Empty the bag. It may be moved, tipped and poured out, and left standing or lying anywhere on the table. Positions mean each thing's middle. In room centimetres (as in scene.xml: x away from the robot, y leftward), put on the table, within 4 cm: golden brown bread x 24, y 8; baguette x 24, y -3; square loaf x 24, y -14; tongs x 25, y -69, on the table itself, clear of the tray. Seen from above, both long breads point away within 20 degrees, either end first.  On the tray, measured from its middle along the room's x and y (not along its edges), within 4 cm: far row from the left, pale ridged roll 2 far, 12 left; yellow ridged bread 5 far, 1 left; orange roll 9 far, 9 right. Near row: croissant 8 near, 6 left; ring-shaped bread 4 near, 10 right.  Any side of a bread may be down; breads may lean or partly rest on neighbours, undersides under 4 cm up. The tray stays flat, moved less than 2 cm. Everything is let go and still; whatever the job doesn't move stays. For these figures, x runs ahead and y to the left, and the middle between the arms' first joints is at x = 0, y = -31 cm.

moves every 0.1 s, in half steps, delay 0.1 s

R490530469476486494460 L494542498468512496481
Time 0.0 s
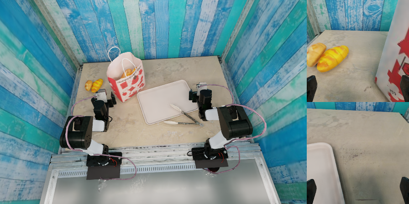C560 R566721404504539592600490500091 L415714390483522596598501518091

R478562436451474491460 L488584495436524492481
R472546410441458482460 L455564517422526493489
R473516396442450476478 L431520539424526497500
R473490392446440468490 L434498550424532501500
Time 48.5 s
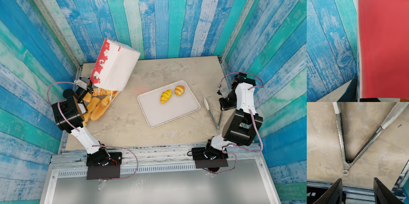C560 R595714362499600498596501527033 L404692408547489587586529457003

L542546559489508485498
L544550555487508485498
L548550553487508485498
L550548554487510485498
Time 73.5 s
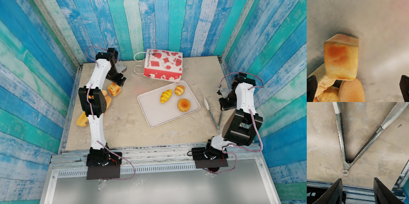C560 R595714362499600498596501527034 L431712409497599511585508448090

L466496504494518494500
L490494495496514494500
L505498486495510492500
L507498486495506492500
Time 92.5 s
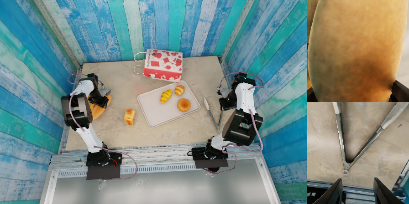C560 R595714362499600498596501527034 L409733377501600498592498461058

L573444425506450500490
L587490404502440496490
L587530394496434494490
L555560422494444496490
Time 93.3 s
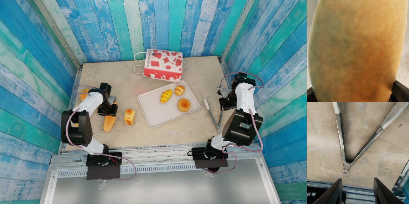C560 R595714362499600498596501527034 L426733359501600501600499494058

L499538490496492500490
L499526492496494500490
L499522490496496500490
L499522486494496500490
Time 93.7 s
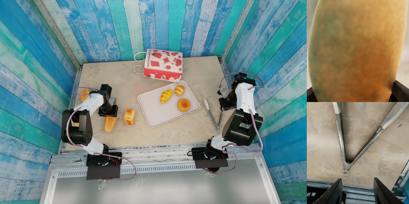C560 R595714362499600498596501527034 L426735359501600502600499496058

L499522484494496500490
L499520486494496500490
L499512490
L500504498
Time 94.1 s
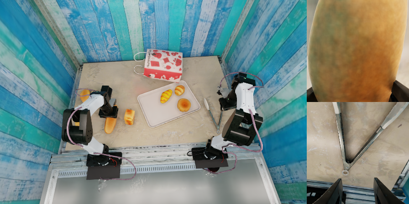C560 R595714362499600498596501527034 L426738358501600499600499498058

hold
hold
hold
hold
L500500498498500500527
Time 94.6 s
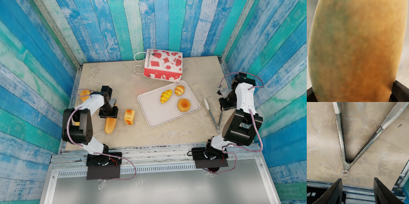C560 R595714362499600498596501527034 L426738358501600500600499498058

L500500498498500500527
L500500498498500500524
L500500498500500500505
hold
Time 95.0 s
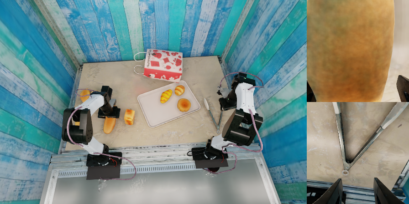C560 R595714362499600498596501527034 L426738358501600499600499498083

hold
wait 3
L499472480492500501500
L499446462482500501500
L492408477490502501500
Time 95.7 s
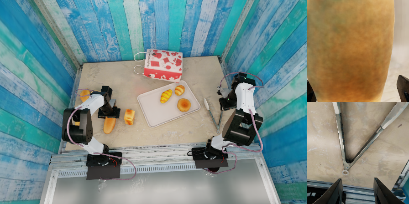C560 R595714362499600498596501527034 L426738356501600497600499498083

L485372509504504500500
L448378531512512499500
L410402532510522499500
L370444525502532500500
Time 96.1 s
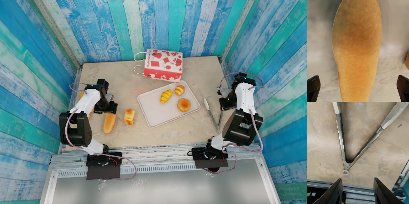C560 R595714362499600498596501527034 L422723360501600499600499498083

L356470524500542500500
L360496525496550500500
L368508525496552500500
L400508521498548500500
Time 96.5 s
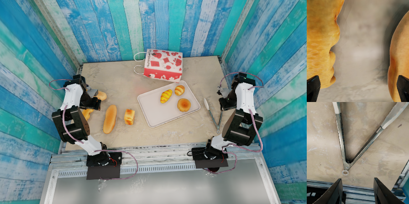C560 R595714362499600498596501527034 L398720364501600500599499489083

L422504521500542500500
L455496517502532500500
L475490516504522502500
L489488511504516502500
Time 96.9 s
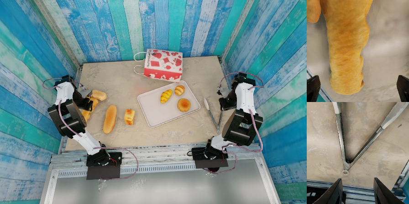C560 R595714362499600498596501527034 L387723365502600497597498474083

L491488511504510502500
L491488511504508502500
L491488511504506502500
L493490510
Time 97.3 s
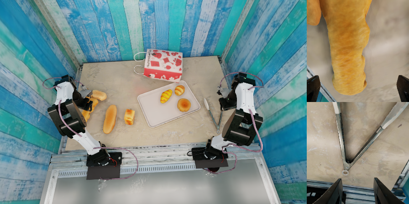C560 R595714362499600498596501527034 L387722366501600498595498470083

L496494504
hold
hold
hold
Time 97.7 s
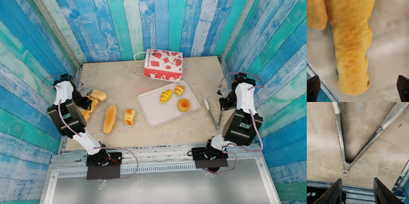C560 R595714362499600498596501527034 L386721367500600500595499468083

L487518507502500500500
L477536516506500502500
L477558516506500502500
L481574513
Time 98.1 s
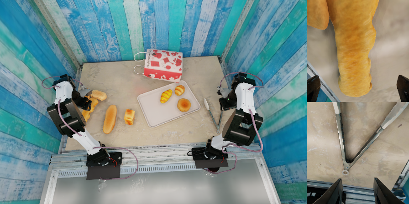C560 R595714362499600498596501527034 L384723368500600500595499469083

L494580504502500500500
L498576500
L500566500500500500500
L504558494
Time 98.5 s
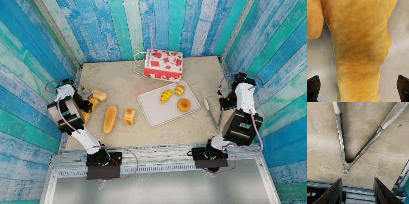C560 R595714362499600498596501527034 L383733368501600499595499469083

L502542494
L502528494
L500518500
L502516498
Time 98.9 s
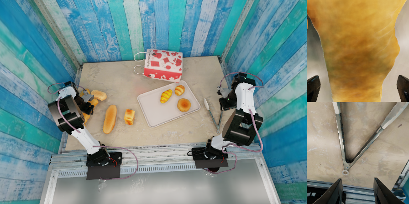C560 R595714362499600498596501527034 L383738368501600499595499469083

L504516494
L504514494
L502508498
hold
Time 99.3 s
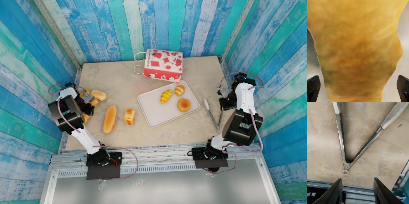C560 R595714362499600498596501527034 L384740367501600499595499468083

hold
hold
hold
hold
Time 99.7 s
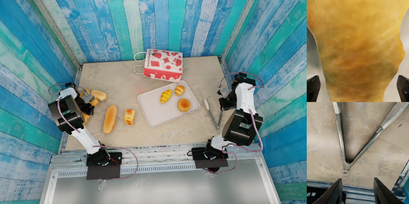C560 R595714362499600498596501527034 L383740367500600500595500468083

L502500498498500498460
L502500498498500498460
L502500498498500498460
L502500498498500500460
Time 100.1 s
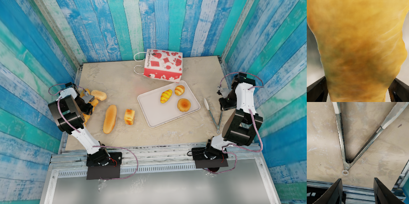C560 R595714362499600498596501527034 L383740367501600500595499468064

L502498498498500500460
L500498498498500500460
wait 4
L512488473494500496490
L524480447488500493490
L523452451494496496490
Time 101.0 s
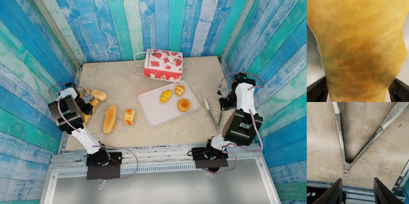C560 R595714362499600498596501527034 L384740367501600499595499468064

L521426459500492500490
L531426460504474502490
L541436461510458505490
L557460456510440505490
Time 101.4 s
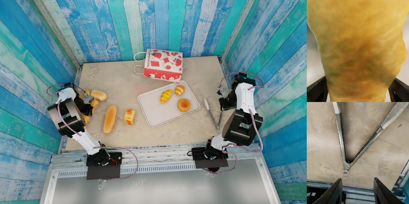C560 R595714362499600498596501527034 L387733361502600497597497474064

L570480451510430505490
L563508462510436503490
L546526471512444505490
L523538488510460505490
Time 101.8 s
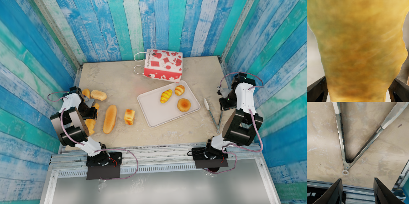C560 R595714362499600498596501527034 L397733352503600495600497502064

L510540499510476505490
L499520516514486507490
L497508522514494507490
L497500522514496505490
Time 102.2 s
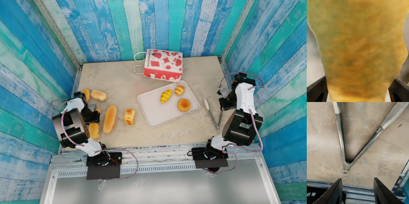C560 R595714362499600498596501527034 L400739348503600494599497514064

L497500518512498505490
L499500514510498505490
L499500514510498505490
L499498512508500505490
